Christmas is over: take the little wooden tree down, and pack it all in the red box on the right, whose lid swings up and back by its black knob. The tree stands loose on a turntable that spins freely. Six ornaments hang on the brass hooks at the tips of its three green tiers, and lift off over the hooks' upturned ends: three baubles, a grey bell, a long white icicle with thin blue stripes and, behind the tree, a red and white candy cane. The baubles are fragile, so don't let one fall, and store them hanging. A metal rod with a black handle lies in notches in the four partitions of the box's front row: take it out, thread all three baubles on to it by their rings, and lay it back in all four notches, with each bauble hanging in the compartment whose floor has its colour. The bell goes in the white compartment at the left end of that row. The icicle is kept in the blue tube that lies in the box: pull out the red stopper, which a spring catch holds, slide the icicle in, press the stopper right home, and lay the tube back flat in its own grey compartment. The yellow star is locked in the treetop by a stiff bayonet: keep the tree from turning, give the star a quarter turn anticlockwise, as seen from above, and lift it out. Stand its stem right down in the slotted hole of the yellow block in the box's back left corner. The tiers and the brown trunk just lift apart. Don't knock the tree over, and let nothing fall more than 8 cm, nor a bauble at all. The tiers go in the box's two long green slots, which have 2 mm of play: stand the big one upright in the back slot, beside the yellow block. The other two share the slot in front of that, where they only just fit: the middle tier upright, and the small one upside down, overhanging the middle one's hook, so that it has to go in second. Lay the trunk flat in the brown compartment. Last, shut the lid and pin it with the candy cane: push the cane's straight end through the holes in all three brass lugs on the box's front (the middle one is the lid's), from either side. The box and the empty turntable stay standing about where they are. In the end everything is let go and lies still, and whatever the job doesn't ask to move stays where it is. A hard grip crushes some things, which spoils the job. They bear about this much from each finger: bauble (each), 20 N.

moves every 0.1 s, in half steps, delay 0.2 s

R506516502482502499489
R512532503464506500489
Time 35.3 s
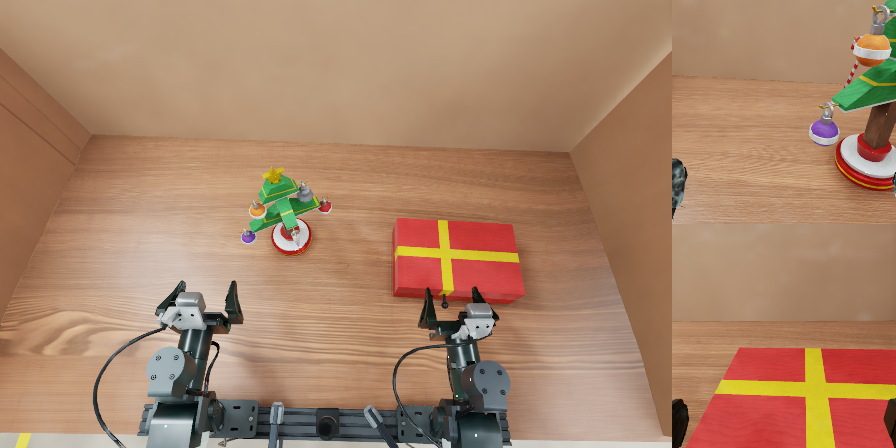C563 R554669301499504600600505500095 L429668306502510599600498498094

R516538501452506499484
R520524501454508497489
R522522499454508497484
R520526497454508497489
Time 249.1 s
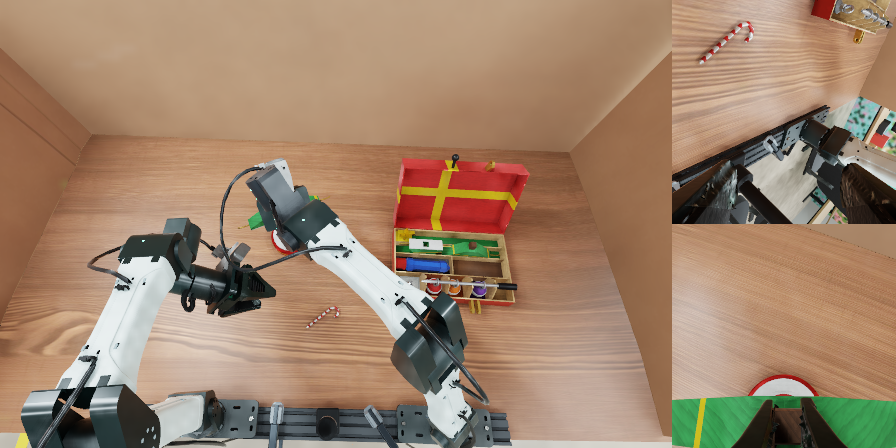C563 R464660351474569567593500536014 L461665295578562492562424520045

hold
R496486498
R494466496
R496452496
R498444498
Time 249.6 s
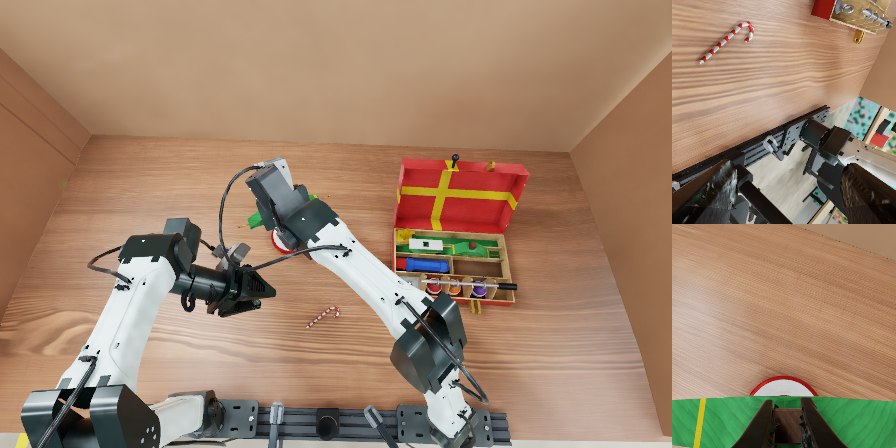C563 R464659351475570567593500536014 L461665295578562492562424520045

R498460498
R496478498
R550506501498506498490
R604524504498512496490
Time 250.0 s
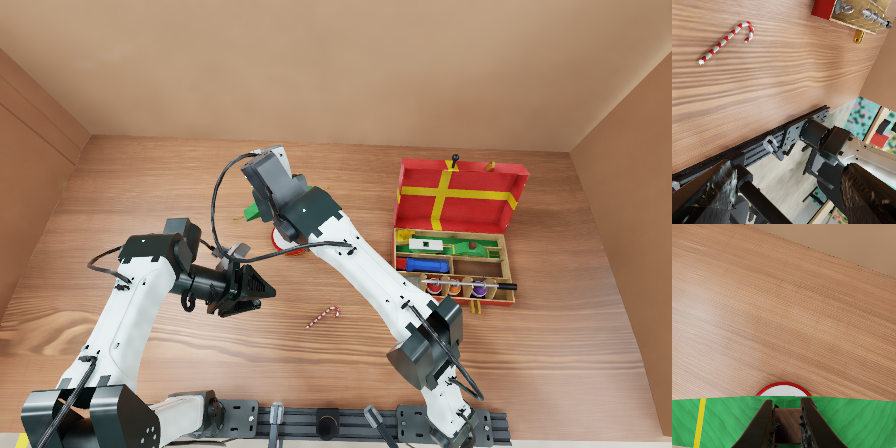C563 R464650351473568568593501536014 L461665295578562492562424520045

R648530498496516496490
R674502497500520498490
R668480491506518502490
R657486483506514500490
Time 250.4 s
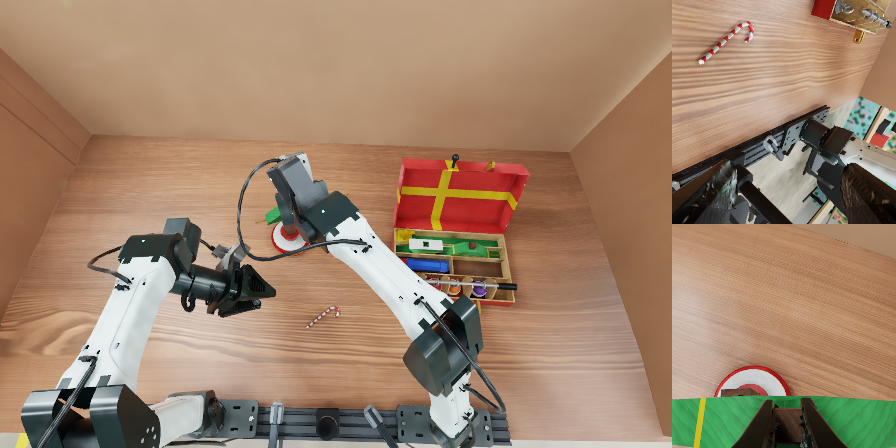C563 R482659353481571567596499527014 L461665295578562492562424520045

R651504482502512498490
R649516482500512496490
R647518480500510496490
R645516478502510498490
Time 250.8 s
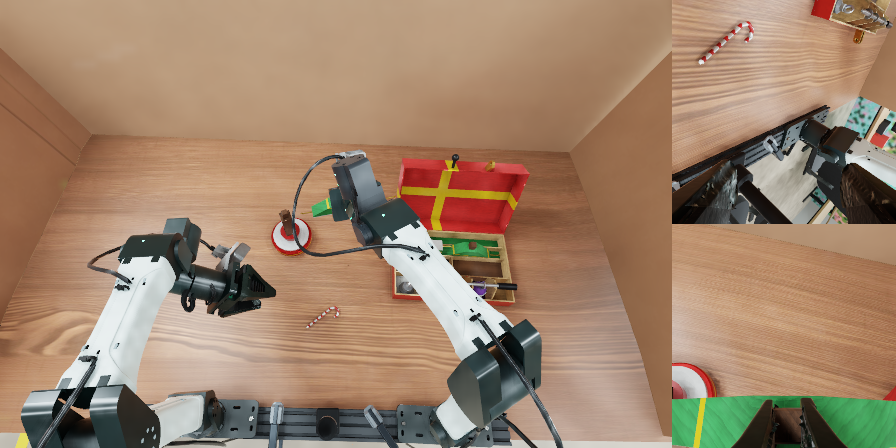C563 R509659354490570571599499516014 L461665295578562492562424520045

R645514474502510498490
R643516472502510498490
R638520468500508498490
R636524469500508498490
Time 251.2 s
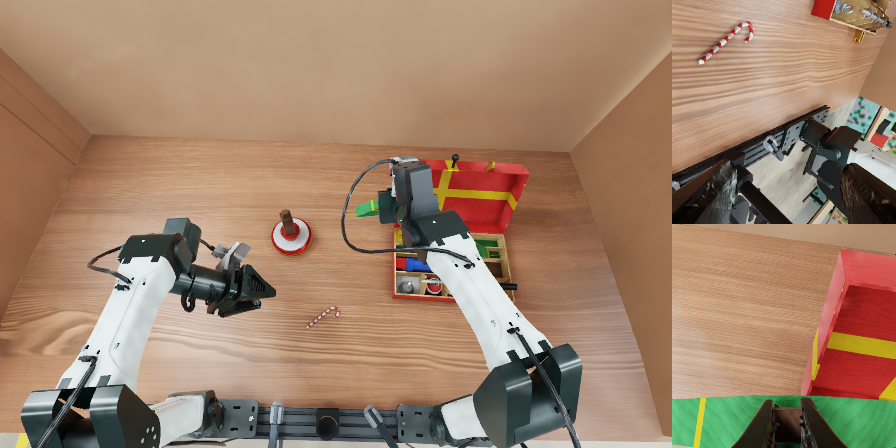C563 R535663353499570572600497504014 L461665295578562492562424520045

R632526467500506498490
R630528465502506498490
R616534466502504498490
R604540466500504498490
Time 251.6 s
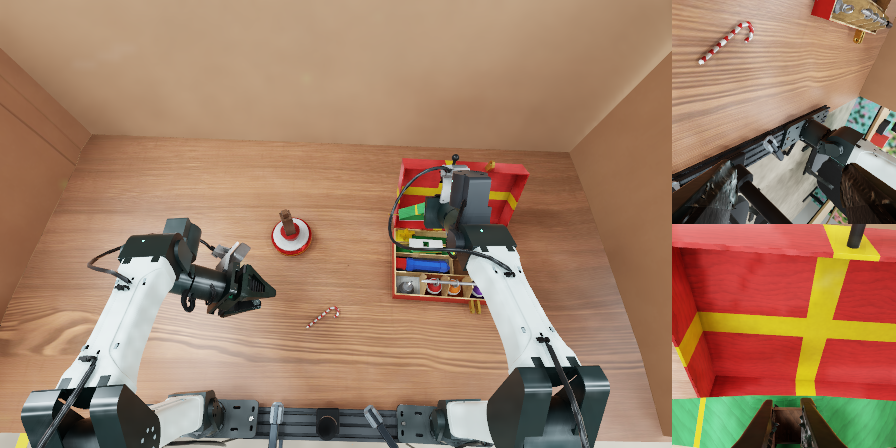C563 R561668351508570571600496493014 L461665295578562492562424520045

R557552473
R519566479500494500490
R491570482496490502490
R483570483492490504490
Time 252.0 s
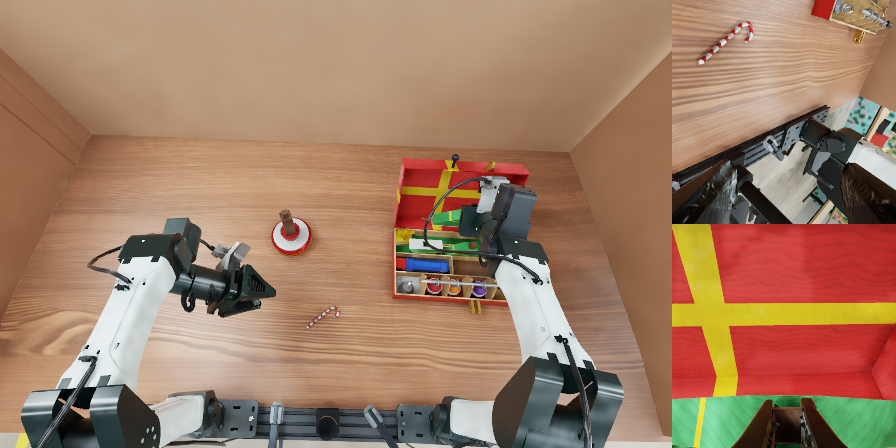C563 R577673349514567573599493486014 L461665295578562492562424520045

R485554485492492504490
R487538485492494504490
R489528485494494504490
R489524485494496502490
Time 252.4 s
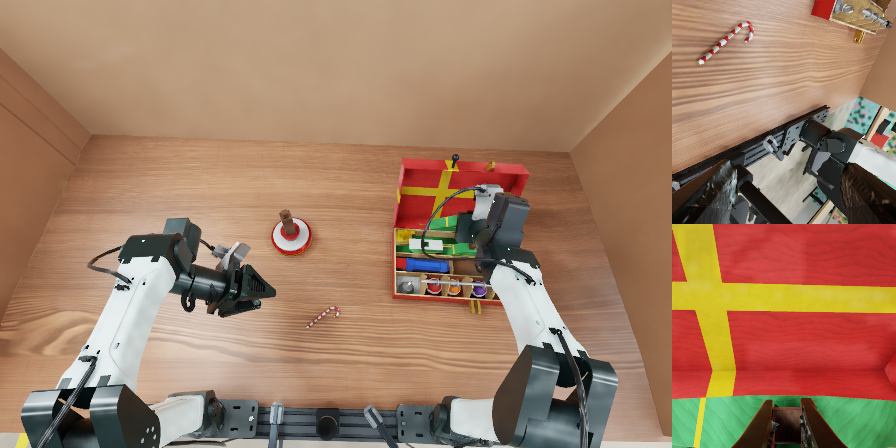C563 R576679348512568573599494489014 L461665295578562492562424520045

R489524485494496502490
R491524484494496502490
R491518488
R494510492
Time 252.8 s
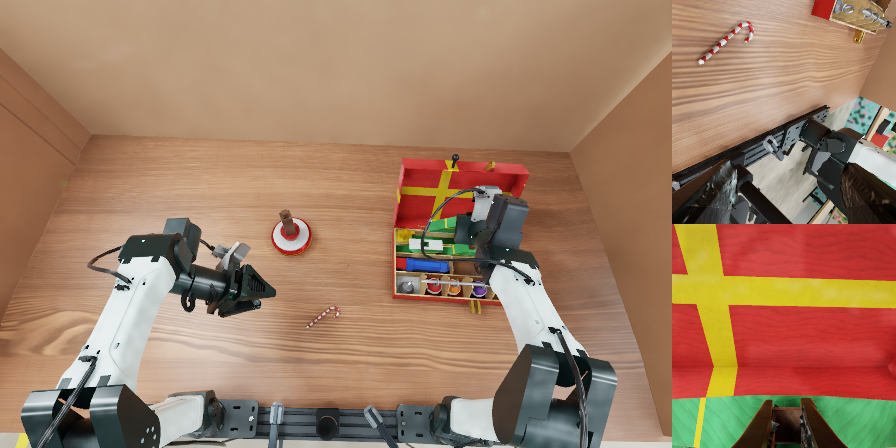C563 R576681347511569571599494490014 L461665295578562492562424520045

R496502496
hold
hold
hold
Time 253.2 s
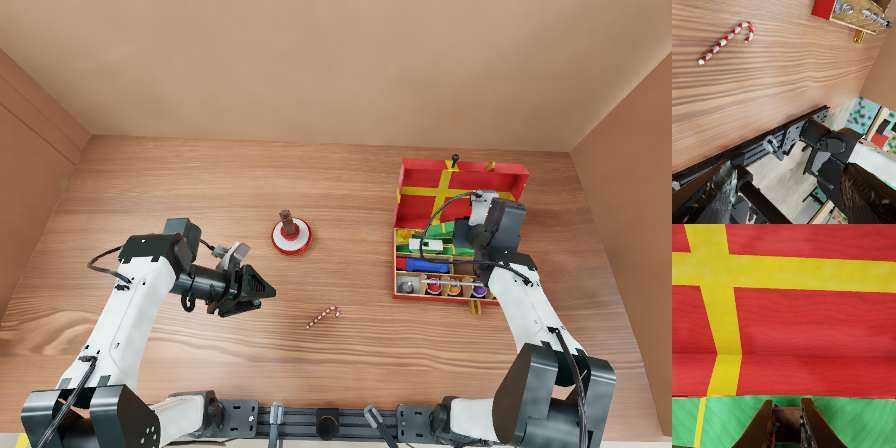C563 R575682346510570571599495491014 L461665295578562492562424520045

R500506500
R500514500498500502490
R500522500494500502490
R500528500492500502490
R500534500490500503490
